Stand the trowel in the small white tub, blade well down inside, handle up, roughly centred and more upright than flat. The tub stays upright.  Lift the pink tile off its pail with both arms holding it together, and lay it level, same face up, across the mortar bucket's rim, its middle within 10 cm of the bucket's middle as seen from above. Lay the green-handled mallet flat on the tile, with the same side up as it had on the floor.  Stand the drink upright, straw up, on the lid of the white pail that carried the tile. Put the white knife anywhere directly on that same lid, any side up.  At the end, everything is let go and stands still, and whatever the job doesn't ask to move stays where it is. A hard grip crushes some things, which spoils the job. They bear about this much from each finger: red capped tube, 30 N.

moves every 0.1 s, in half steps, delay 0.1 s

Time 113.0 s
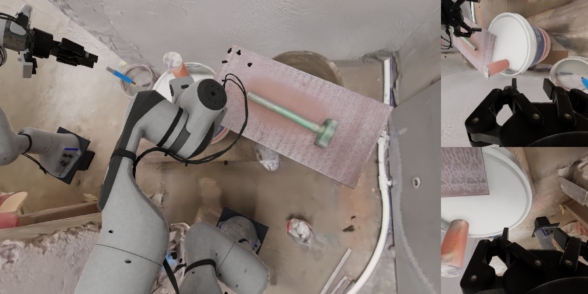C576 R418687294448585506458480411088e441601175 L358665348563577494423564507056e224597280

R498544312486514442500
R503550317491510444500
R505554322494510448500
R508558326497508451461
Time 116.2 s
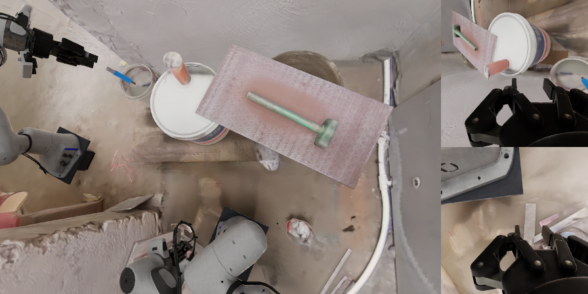C576 R413760177521598499449510415049e500657125 L358665348563577494423564507056e224597280

R502500506
R502500506
R501498504
hold
hold
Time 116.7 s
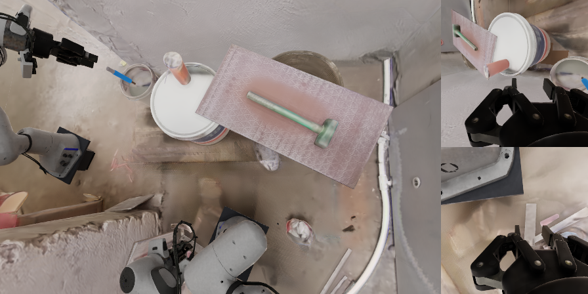C576 R413760177521598499449510415049e499657125 L358665348563577494423564507056e224597280

hold
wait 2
R498518499494500502500
R497538497488502503500
R496578493476504504500
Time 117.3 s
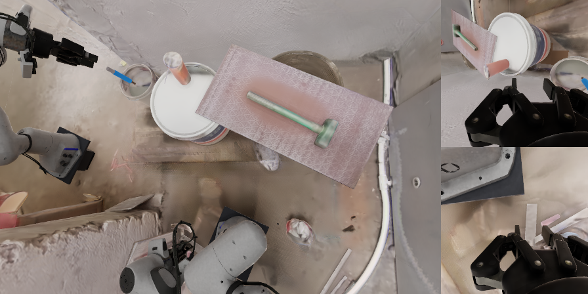C576 R413761177521598499449510415049e498657124 L358665348563577494423564507056e224597280

R493610490466506505500
R494620487466506505500e367508462
R494616485468506505500e369512468
R496598478476504504500
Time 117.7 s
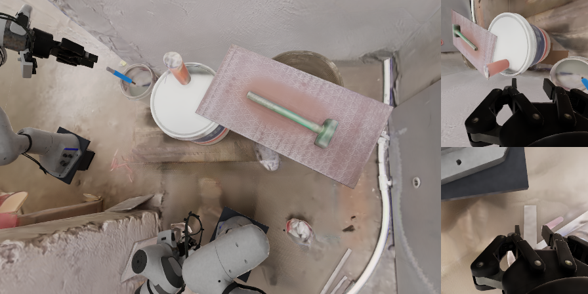C576 R413775177520597487446500416049e487660120 L358665348563577494423564507056e224597280

R497584474483502505500
R501566475489500505500
R504554478493498506500
R501534487498496507500
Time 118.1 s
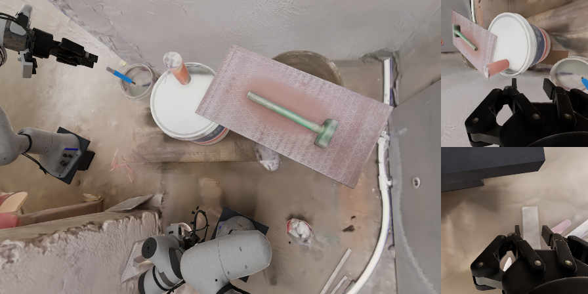C576 R414787174520595478444493417049e475662117 L358665348563577494423564507056e224597280

R496520495498498507500e498504501
R494510500500498506500e498500499
R492506502498498507500
R494504502497498505500
